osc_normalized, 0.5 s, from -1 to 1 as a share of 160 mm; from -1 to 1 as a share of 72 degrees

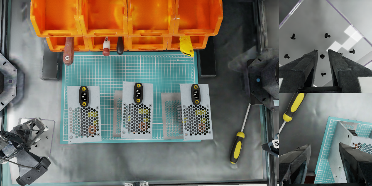R -193 -319 232, -15 34 -93, -25 90 37, 39. L -171 323 19, 2 2 -100, -63 78 0, 13. Camera -161 1 806, 16 -2 -99, -2 -100 2

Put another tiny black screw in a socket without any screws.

[0.000, 0.000, 0.000, 0.000, 0.000, 0.000, -0.40, -0.004, -0.006, 0.015, -0.003, 0.001, 0.000, 0.96]
